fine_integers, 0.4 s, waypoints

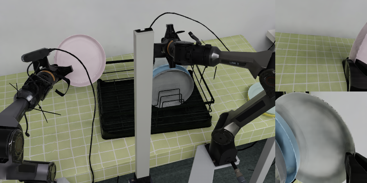R 307 -194 278, 89 -12 -44, 44 -3 90, 3. L 318 193 233, 85 -24 -46, -13 -96 26, 4. Camera -600 168 957, 70 -20 -68, -27 -96 0
30731,-19377,27788,15927,14297,8713,336,31757,19275,23324,24577,201,14362,374

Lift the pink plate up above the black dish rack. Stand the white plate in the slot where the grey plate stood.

30386,-19563,26291,15929,14236,8633,0,31766,19292,23313,24582,208,14361,0
